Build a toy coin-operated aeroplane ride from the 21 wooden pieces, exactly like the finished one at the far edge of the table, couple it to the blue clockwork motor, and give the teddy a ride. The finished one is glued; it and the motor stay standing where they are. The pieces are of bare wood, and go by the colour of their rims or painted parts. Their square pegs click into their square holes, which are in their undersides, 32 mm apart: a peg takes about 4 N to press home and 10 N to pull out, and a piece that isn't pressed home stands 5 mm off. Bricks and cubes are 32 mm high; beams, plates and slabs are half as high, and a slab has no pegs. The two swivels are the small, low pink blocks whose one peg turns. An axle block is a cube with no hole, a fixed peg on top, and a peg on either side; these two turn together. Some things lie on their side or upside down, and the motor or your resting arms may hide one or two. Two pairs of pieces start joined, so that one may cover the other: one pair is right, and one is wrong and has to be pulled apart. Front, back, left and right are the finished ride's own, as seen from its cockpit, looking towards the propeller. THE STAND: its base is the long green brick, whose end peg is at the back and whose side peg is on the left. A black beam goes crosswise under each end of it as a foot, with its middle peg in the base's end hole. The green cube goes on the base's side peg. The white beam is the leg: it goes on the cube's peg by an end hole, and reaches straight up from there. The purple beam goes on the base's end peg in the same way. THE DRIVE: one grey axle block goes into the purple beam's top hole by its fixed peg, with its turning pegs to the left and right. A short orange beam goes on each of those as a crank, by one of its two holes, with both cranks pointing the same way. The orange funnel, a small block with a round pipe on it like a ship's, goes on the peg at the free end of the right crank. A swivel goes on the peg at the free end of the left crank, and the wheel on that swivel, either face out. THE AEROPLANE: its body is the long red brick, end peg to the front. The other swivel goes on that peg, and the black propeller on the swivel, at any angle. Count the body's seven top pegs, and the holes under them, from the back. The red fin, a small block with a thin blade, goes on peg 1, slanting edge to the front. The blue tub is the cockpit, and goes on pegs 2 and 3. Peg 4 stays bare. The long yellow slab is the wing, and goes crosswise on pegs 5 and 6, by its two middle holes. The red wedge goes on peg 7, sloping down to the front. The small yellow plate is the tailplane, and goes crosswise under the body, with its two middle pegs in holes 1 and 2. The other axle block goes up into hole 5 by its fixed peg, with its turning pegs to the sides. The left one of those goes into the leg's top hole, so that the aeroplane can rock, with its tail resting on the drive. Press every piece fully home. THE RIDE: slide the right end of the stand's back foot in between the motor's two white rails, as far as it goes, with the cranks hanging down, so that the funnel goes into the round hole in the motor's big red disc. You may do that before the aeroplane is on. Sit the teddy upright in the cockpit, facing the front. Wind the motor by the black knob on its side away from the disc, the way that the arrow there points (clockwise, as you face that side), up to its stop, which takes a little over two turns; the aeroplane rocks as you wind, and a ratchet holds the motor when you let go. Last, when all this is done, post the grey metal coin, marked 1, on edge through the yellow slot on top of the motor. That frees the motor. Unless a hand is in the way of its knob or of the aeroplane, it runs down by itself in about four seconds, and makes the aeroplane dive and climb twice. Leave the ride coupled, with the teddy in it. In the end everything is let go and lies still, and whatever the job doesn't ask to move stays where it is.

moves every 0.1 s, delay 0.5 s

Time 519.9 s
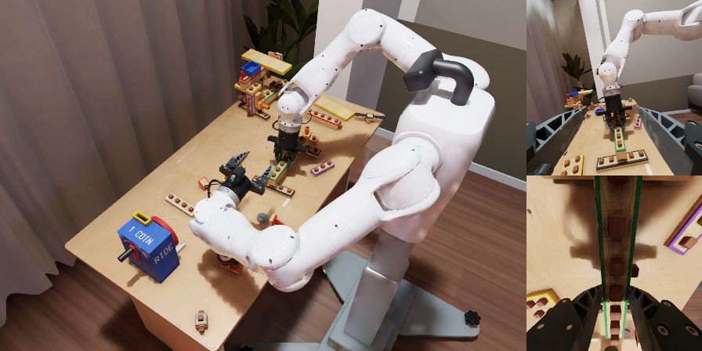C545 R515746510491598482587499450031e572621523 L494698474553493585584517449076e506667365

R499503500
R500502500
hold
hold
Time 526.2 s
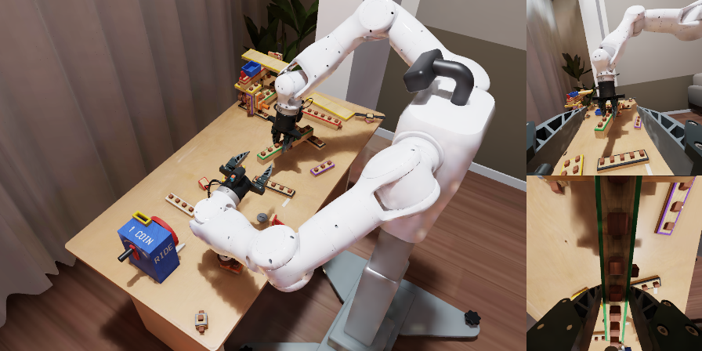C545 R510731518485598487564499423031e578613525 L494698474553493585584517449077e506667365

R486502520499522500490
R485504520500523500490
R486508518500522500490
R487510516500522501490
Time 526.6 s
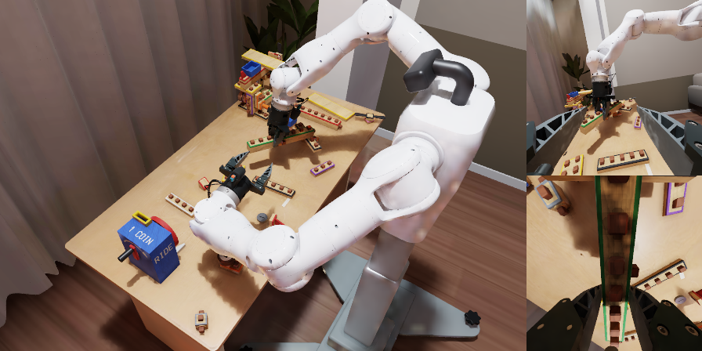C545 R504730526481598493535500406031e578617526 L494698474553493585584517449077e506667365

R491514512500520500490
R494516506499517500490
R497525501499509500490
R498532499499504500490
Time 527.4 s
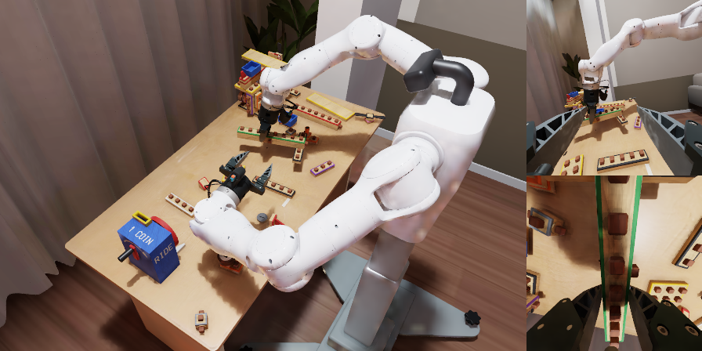C545 R496737540480598505476500403031e573629526 L494698474553493585584517449077e506667365

R499503500
R500502499
R501501499500500500519
R501501499500500500519
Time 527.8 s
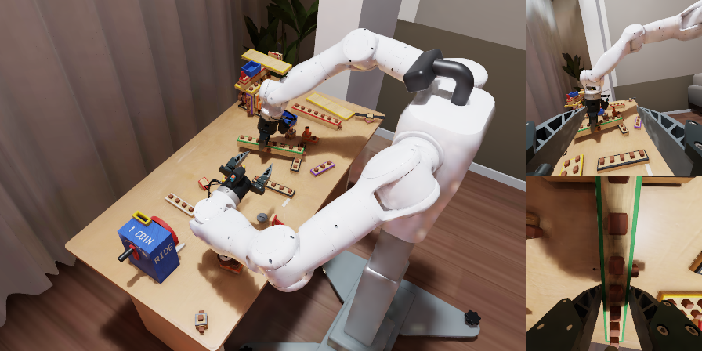C545 R495748540480598505474499403031e571637524 L494698474553493585584517449077e506667365

R500501499500500500516
hold
hold
hold
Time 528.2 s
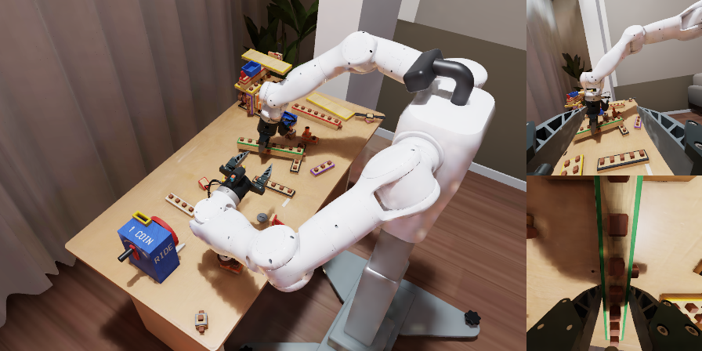C545 R495749540480598505474499404031e570639523 L494698474553493585584517449077e506667365

hold
R503489499
R505478499
R505470500497504500500
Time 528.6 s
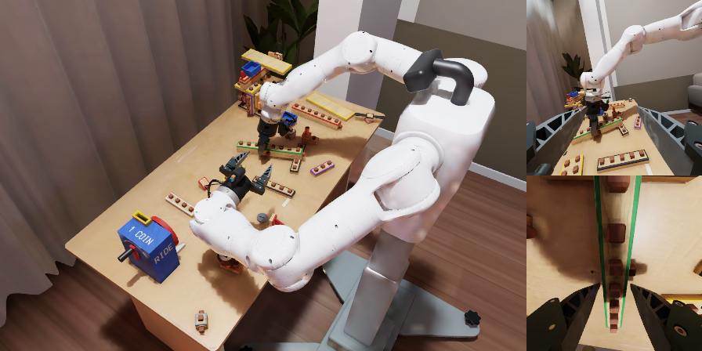C545 R495749540480598505474499403048e571638524 L494698474553493585584517449077e506667365

R506469499493508499500
R511472497488515499500
R516474496484520498500
R523482495483522498500
R526488495483522498500
R530494493483522497500
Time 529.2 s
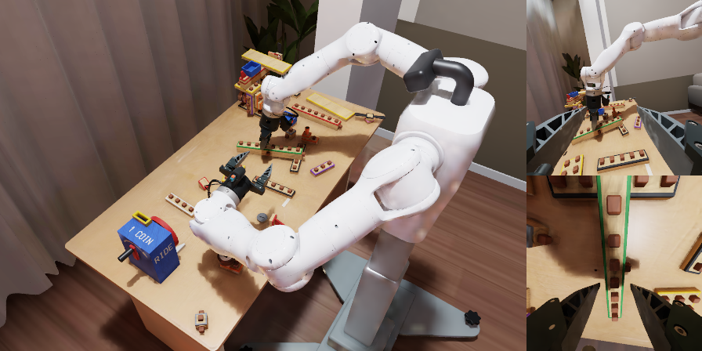C545 R498742539482598502470497405048e574632526 L494698474553493585584517449077e506667365

R531496494483522497500
R532497494483522497500
R532498495483522497500
R532499494483522497500
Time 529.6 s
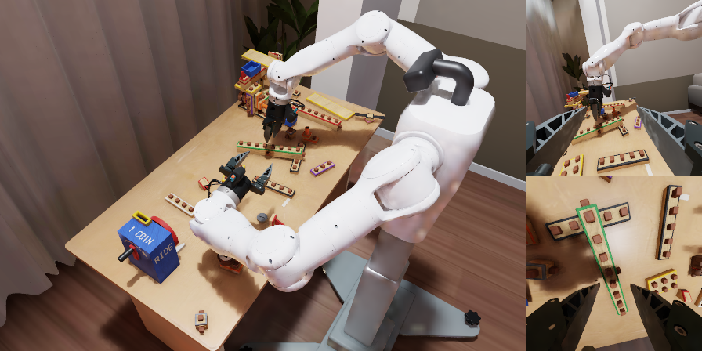C545 R505734536483597485444478420048e581628532 L494698474553493585584517449077e506667365

R532500494482523497500
R532500494482523497500
R533500494483522497500
R533500493483522497500
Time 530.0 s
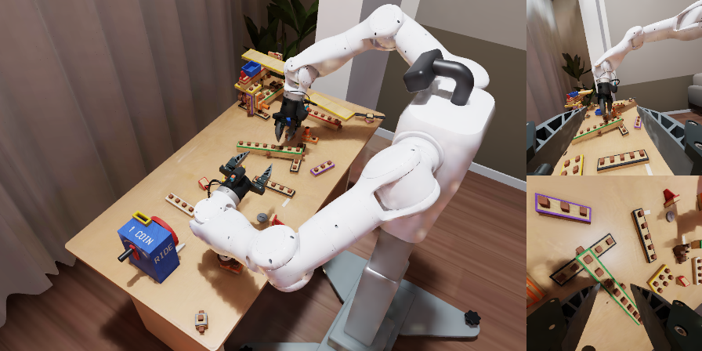C545 R517732532479592467422464449048e593626538 L494698474553493585584517449077e506667365

R532500493482523497500
R532502493482523497500
R532504493482522497500
R531507493482522497500
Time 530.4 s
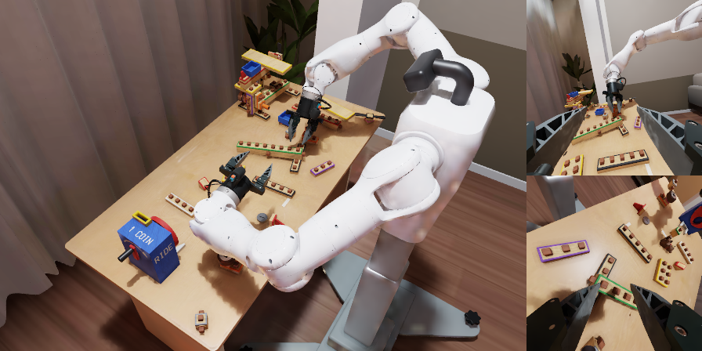C545 R529732529469583453410459487048e607628543 L494698474553493585584517449077e506667365

R530510493482523497500e544518496
R528515493482523497500e538519494
R526518494482523497500
R522521495483522497500
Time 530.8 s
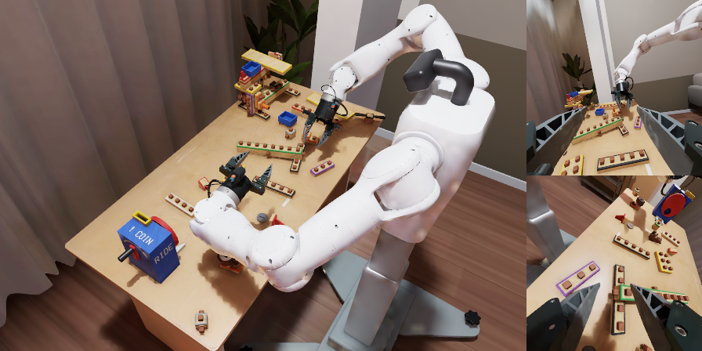C545 R541732525456571445410465527048e624631545 L494698474553493585584517449077e506667365

R521523494484520497500
R518520495488515497500
R515517497491512497500
R507508499495507498500
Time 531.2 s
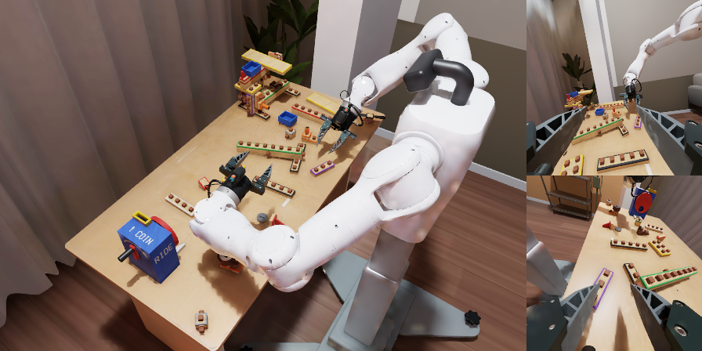C545 R551735523443561445421478557048e637636544 L494698474553493585584517449077e506667365

R504504499
hold
hold
hold
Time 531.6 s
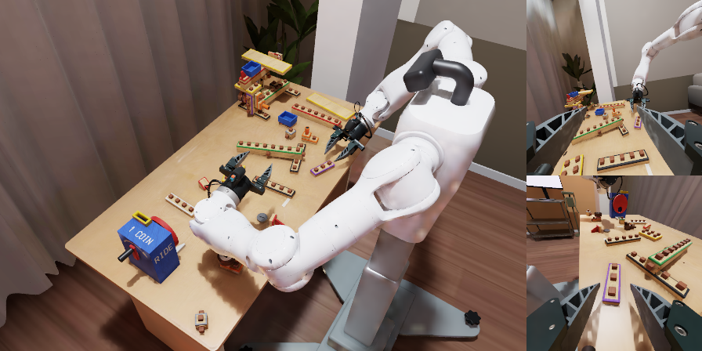C545 R558743521429551451441496581048e641641543 L494698474553493585584517449077e506667365

R492508495499500501500
R484517490
R483518487
R486513487
R489508491
R491506493
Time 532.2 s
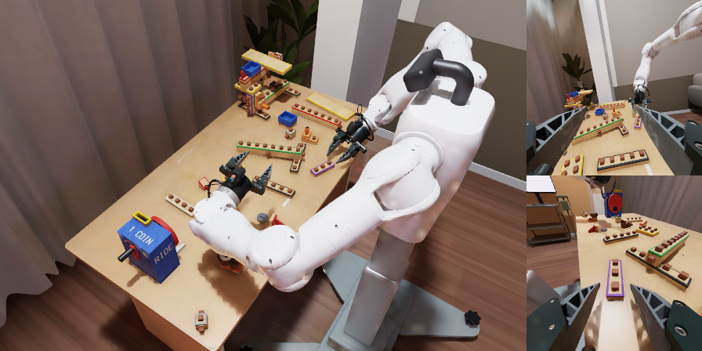C545 R559745521428550452445500584048e641642543 L494698474553493585584517449077e506667365

R494503497
R497501498
R498500500500500500460
R499500500500500500460
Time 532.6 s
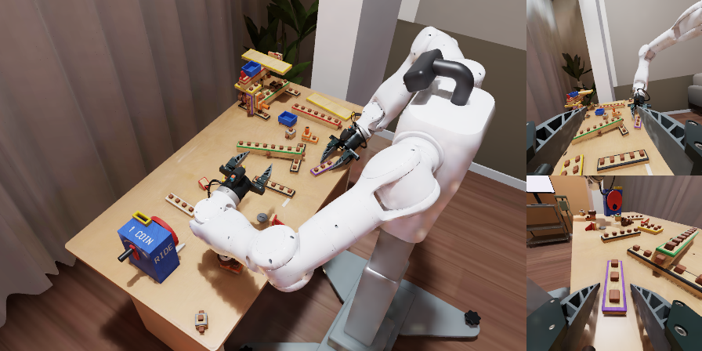C545 R553751517428550452445500583048e632646544 L494698474553493585584517449077e506667365

R499500500500500500465e504503499
R499500500500500500470
R500500501500500500470
R501501500500500500470
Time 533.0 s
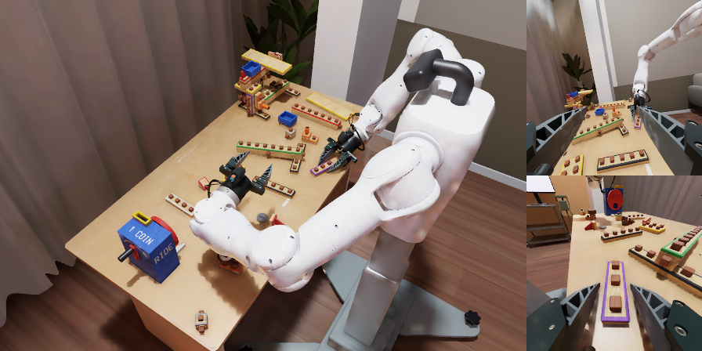C545 R552752515428550452445500583042e630647544 L494698474553493585584517449077e506667365

hold
hold
hold
hold
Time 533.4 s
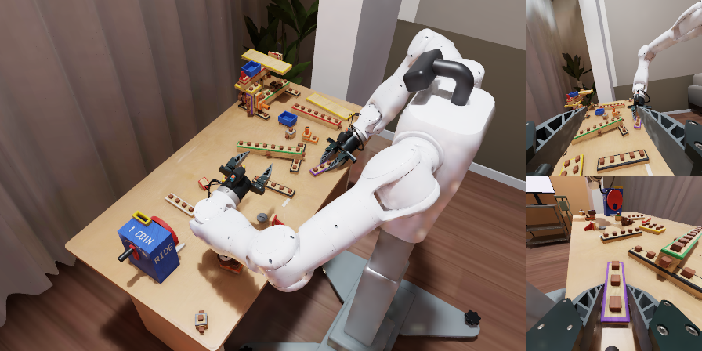C545 R551752515428549452445500583031e630648544 L494698474553493585584517449077e506667365

R500489501
R499477501
R493470507500510501490
R490470511500520501490
R488469515499526501490
R485467518499529502490
